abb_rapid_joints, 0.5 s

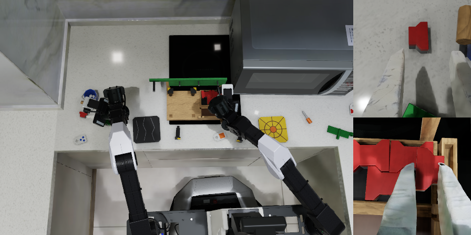R joints 42 158 -134 26 -31 31, 517 20 67, 77 -1 -63, -2 -100 -1, 21. L joints 11 145 -96 12 44 -50, 472 559 62, 23 78 -58, 96 -28 0, 35. Camera 59 219 1336, 28 -1 -96, -3 -100 0
T_ROB_R: MoveAbsJ [41.6,158.0,-134.5,25.6,-31.3,31.2], vmax, fine, tool0;
T_ROB_R: g_MoveTo 20.9;
T_ROB_L: MoveAbsJ [11.1,144.8,-96.1,11.8,43.9,-50.0], vmax, fine, tool0;
T_ROB_L: g_MoveTo 34.7;

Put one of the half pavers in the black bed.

T_ROB_R: MoveAbsJ [42.2,157.9,-130.9,21.8,-31.8,31.9], vmax, fine, tool0;
T_ROB_R: g_MoveTo 0.0;
T_ROB_L: MoveAbsJ [13.6,147.7,-97.3,9.4,43.5,-48.7], vmax, fine, tool0;
T_ROB_L: g_MoveTo 33.9;
